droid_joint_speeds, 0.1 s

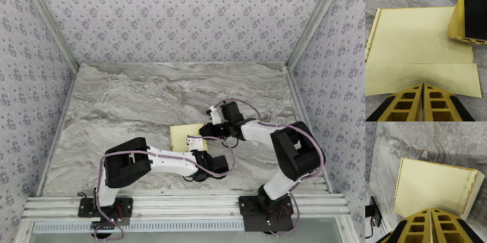R joints 24 93 42 -4 -37 22, 283 -66 57, 17 74 -65, 33 -67 -67, 0. L joints -78 114 71 -40 -45 -78, 203 -31 42, 71 8 -70, 9 -100 -2, 0. Camera -186 15 942, 52 -1 -86, -1 -100 0

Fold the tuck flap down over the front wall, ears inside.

[-0.01, 0.01, 0.00, 0.00, -0.02, 0.00, 1.00, 0.02, 0.02, -0.03, 0.07, 0.00, 0.03, 1.00]
